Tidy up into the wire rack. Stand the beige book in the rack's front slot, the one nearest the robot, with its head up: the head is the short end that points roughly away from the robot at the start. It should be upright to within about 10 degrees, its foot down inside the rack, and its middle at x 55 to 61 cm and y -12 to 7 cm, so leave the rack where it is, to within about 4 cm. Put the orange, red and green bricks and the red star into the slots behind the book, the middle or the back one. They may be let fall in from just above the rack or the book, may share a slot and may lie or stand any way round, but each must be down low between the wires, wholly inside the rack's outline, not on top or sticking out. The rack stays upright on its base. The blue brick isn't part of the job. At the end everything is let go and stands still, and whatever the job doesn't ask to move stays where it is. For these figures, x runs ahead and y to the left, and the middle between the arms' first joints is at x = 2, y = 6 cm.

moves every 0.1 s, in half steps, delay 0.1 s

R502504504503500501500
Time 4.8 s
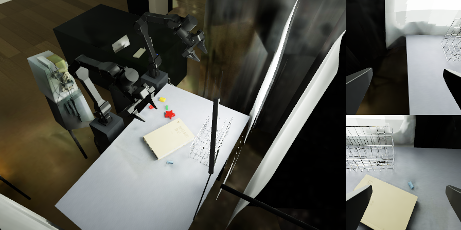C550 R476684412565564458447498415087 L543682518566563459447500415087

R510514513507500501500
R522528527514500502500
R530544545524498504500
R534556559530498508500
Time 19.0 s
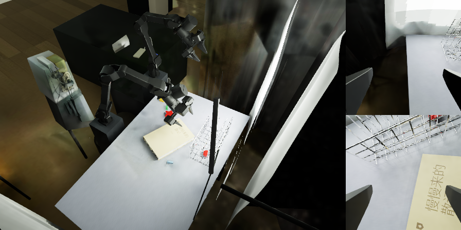C550 R518729442553583485431532435086 L543682518566563459447500416087

R452550576530532539500
R450540568524532537500
R448534562520532537500
R449526555514530535500
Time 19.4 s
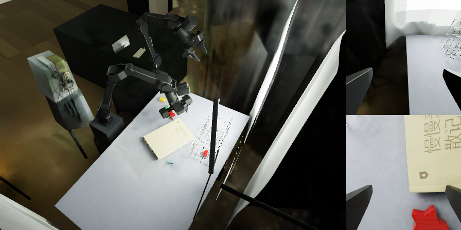C550 R508738457527596493412522458086 L543682518566563459447500416087

R452520547511526532500
R456514538507524528500
R464510531503520521500
R473506522501514515500
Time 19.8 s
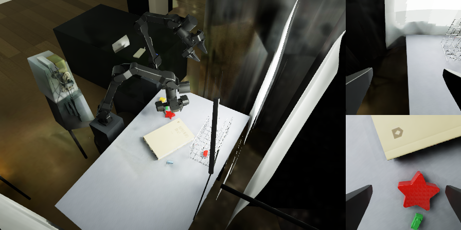C550 R499741466505600496403504476086 L543682518566563459447500416087

R485502511500508509500
R495500503
hold
hold
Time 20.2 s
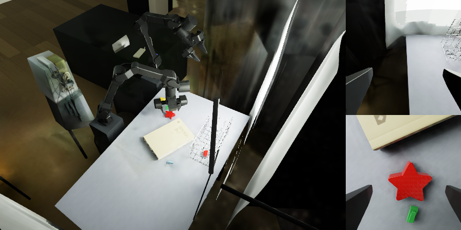C550 R496742468499600496402499480086 L543682518566563459447500416087

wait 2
R499510498
R497520499
R496528497500498500500
R497528499
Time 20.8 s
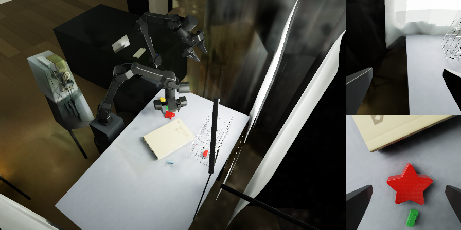C550 R496744468500600496402499481086 L543682518566563459447500416087

R499528498
R499528498
R499522498
R499518498
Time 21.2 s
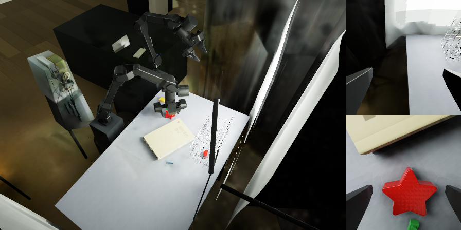C550 R496749467500600496402499480086 L543682518566563459447500416087

R500510500500498500460
R500504500500498500460
R498500501500498500460
R498500501500500500460
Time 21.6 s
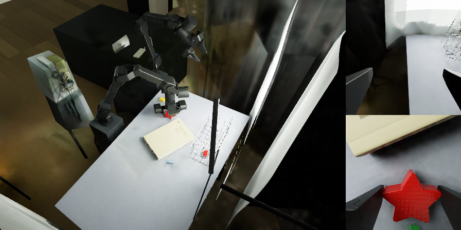C550 R495751467500600496402499480059 L543682518566563459447500416087

R500500500500500500460
R500502500501500502460
R501482497
R503460496499498498490
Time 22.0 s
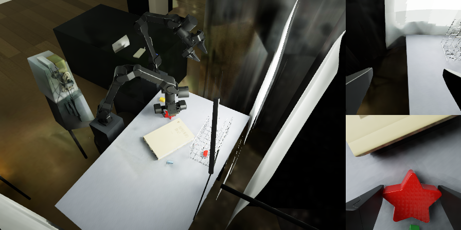C550 R496751467500600496402499480059 L543682518566563459447500416087

R513442490496488491490
R521434483494478483490
R531432477492472477490
R533434471489470476490
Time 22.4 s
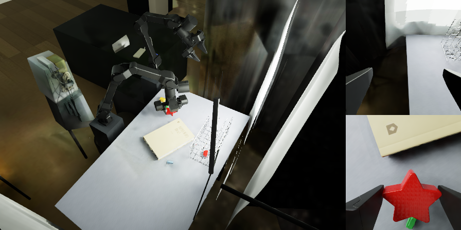C550 R499740465507600494405505470059 L543682518566563459447500416087

R540436468487472477490
R542438467485472478490
R545442465481472478490
R546444463481474478490
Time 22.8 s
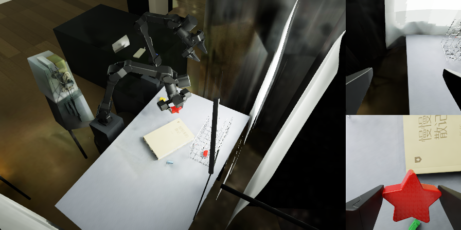C550 R507728459524597489415515450059 L543682518566563459447500416087

R548444462479476479490
R549444459477476480490
R549448459475476481490
R551450458474478482490
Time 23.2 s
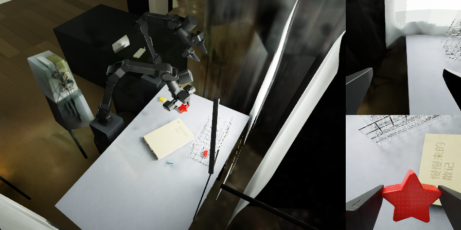C550 R517717451540590482428519434059 L543682518566563459447500416087

R551450458472478482490
R551452458473480484490
R553452457471482485490
R555452456469482486490
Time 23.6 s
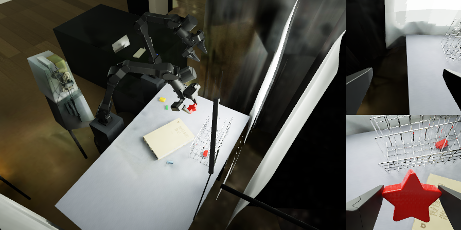C550 R528707442554580473441513420059 L543682518566563459447500416087

R553452457466484485490
R552454456465484488490
R552456456466486489490
R551456458468488489490
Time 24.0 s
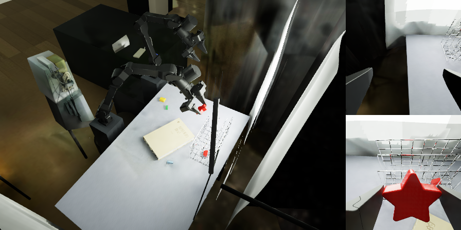C550 R539699434564568464452499412059 L543682518566563459447500416087

R542466467473492490490
R532474474478494495490
R517486485488498497490
R506496495
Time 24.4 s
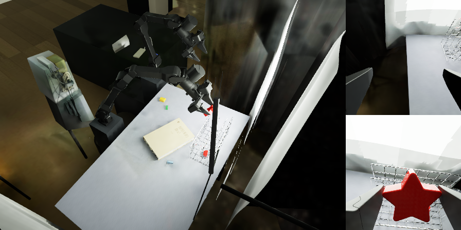C550 R547693427570558458457487411058 L543682518566563459447500416087

hold
hold
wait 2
R505508496500500496490
R512514492498500492490
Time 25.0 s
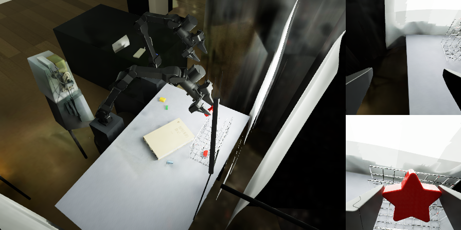C550 R547693427570557457457486411058 L543682518566563459447500416087

R515516490499502489490
R515514490498502487490
R514516491498502487490
R514516493498502487490
